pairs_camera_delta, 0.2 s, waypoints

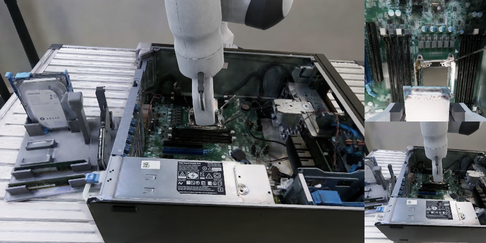R 56 -44 563, 17 62 77, 4 -78 62, 45. Camera 458, 6 -71 -70

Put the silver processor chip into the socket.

position x=+2 y=+11 z=+8 rotation rx=-0.8 ry=-0.1 rz=-1.3 grip=-5
